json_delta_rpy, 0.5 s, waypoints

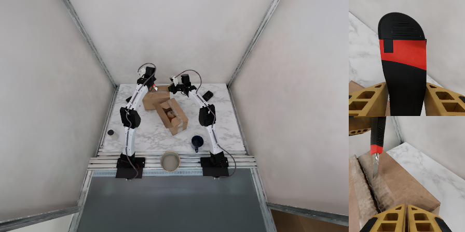R 572 39 177, 35 86 -38, 85 -46 -25, 1. L 610 198 241, 78 23 -58, 51 -77 38, 37. Camera -157 1 984, 49 -1 -87, -1 -100 1

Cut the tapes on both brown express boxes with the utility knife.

{"right": {"position": {"x": -2.0, "y": -2.0, "z": -15.8}, "rotation": {"roll": -1.5, "pitch": 3.0, "yaw": -0.7}, "grip": 0.00}, "left": {"position": {"x": -5.0, "y": -5.4, "z": 9.2}, "rotation": {"roll": -0.4, "pitch": -1.8, "yaw": 1.2}, "grip": 0.00}}
